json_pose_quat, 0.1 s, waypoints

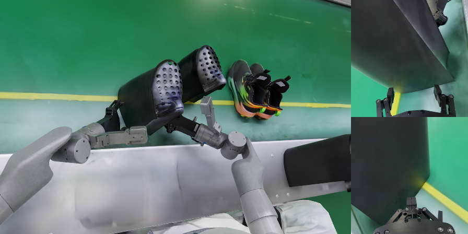R 449 -302 18, 54 75 -38, 77 -62 -15, 0. L 437 -172 26, 45 -76 -46, -85 -22 -47, 70. Camera 157 203 926, 26 -51 -82, -16 -86 49
{"right": {"position": [0.449, -0.302, 0.018], "rotation": [0.295, -0.768, -0.318, -0.472], "gripper": 0.000}, "left": {"position": [0.437, -0.172, 0.026], "rotation": [0.123, 0.597, -0.610, 0.506], "gripper": 0.070}}

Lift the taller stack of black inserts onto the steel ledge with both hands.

{"right": {"position": [0.460, -0.295, 0.014], "rotation": [0.298, -0.761, -0.335, -0.468]}, "left": {"position": [0.448, -0.175, 0.021], "rotation": [0.124, 0.599, -0.606, 0.509]}}
